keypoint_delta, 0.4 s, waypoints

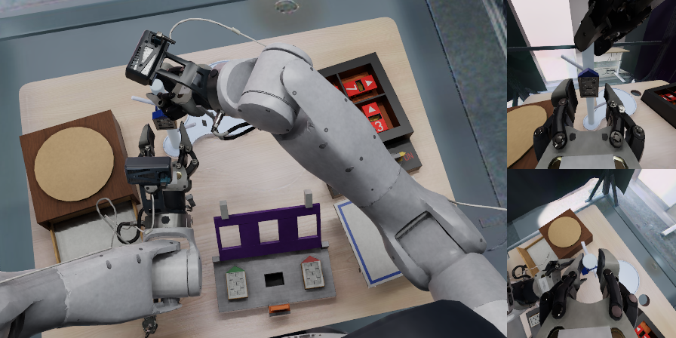R -155 788 401, -77 58 29, 35 0 94, 22. L -146 852 367, -5 -17 98, 100 0 5, 49. Camera 1029, 0 95 32, 100 0 0

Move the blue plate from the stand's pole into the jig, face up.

R500500500507500520492500479 L496500510459499497541499501
